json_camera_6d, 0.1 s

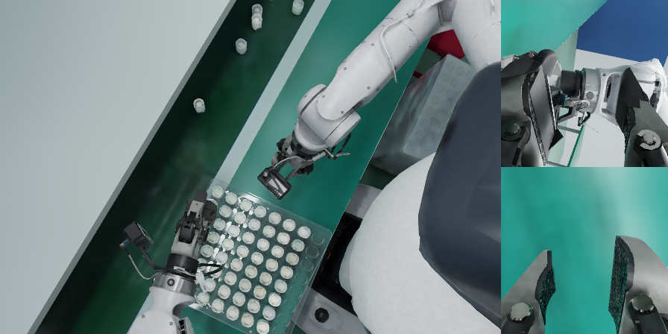R 86 1 932, -23 41 88, -71 -69 13, 34. L -93 62 737, 23 -88 41, -3 -42 -91, 33. Camera 1011, 0 -18 -98
{"right": {"position": [0.086, 0.001, 0.932], "rotation": [-0.666, 0.593, -0.452, -0.708, -0.694, 0.134], "gripper": 0.034}, "left": {"position": [-0.093, 0.062, 0.737], "rotation": [-0.973, -0.195, 0.124, -0.030, -0.424, -0.905], "gripper": 0.033}}

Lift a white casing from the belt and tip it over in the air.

{"right": {"position": [0.064, -0.070, 0.943], "rotation": [-0.774, 0.465, -0.431, -0.567, -0.812, 0.143], "gripper": 0.033}, "left": {"position": [-0.093, 0.062, 0.737], "rotation": [-0.973, -0.195, 0.124, -0.031, -0.423, -0.906], "gripper": 0.033}}
